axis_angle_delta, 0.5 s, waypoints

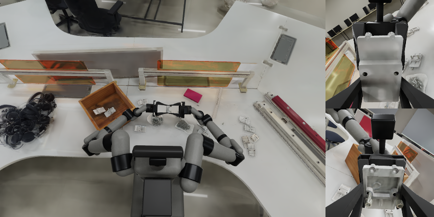R 366 -62 256, -2 100 6, 86 -2 50, 45. L 379 -45 233, 1 -100 -7, -87 3 -50, 45. Camera -163 -9 1229, 48 -1 -88, 2 -100 2

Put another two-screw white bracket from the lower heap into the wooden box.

right position: 0.1 0.0 0.1; rotation: -0.12 0.85 -0.51 0.6; gripper: 6.2
left position: 0.1 -0.1 0.1; rotation: -1.00 -0.01 0.09 0.2; gripper: 0.0
